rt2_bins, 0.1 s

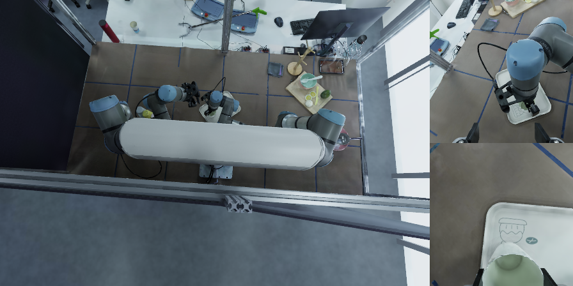R 379 70 101, 1 13 -99, 71 -70 -8, 76. L 358 166 435, 37 -33 -87, -90 -35 -25, 77. Camera -145 16 1581, 18 1 -98, 6 -100 1

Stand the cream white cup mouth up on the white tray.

0 126 125 127 124 129 127 151 128 128 128 128 128 128 32
